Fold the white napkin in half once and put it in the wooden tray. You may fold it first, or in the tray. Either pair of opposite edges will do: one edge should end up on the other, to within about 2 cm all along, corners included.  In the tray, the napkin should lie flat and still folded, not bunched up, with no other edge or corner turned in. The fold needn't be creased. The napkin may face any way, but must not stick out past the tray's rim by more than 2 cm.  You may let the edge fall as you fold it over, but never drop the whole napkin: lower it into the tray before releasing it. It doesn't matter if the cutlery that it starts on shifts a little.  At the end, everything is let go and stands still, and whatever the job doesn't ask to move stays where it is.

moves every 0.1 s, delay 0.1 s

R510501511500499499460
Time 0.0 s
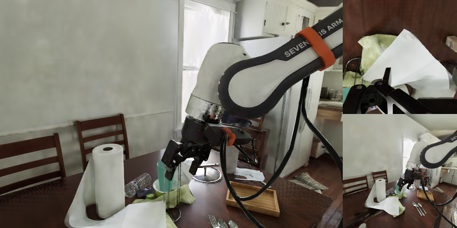C513 R504572369472596503427481434084e625468324

R520502523500497499460
R525503529500496498460
R532503535501495498460
R535502535501495497462
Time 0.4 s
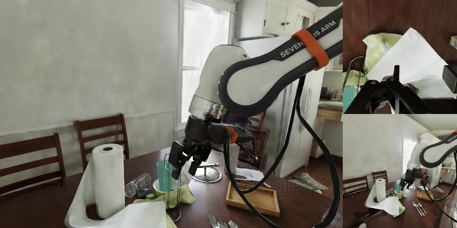C513 R508573375473596502428481433057e626468325

R534501532501495497471
R536501532501494497481
R538500533501494497490
R537500530501494498500
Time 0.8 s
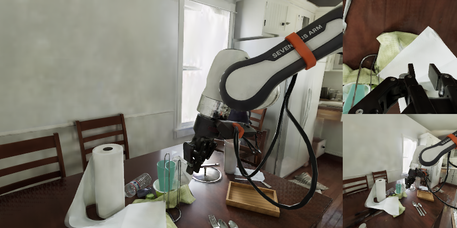C513 R516574385475597501431483430023e626468327

R538500531502494498500
R538500532502494498500
R537500530502494497500
R538500532501494497500
